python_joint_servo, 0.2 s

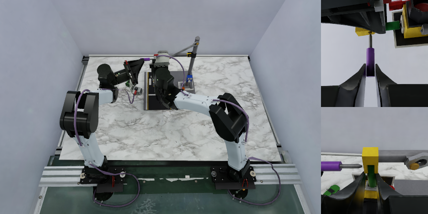R joints 47 119 84 40 44 -4, 485 42 235, 100 5 6, 5 -100 1, 14. L joints -6 109 59 64 62 90, 476 120 250, 37 -93 9, 22 0 -98, 13. Camera -108 40 840, 49 -1 -87, -1 -100 0
right.servo_j([0.822, 2.084, 1.471, 0.699, 0.765, -0.071])
right.gripper.move(0.014)
left.servo_j([-0.112, 1.911, 1.025, 1.118, 1.091, 1.570])
left.gripper.move(0.013)

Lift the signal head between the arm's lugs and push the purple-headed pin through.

right.gripper.move(0.000)
left.servo_j([-0.127, 1.911, 1.031, 1.110, 1.076, 1.575])
left.gripper.move(0.000)
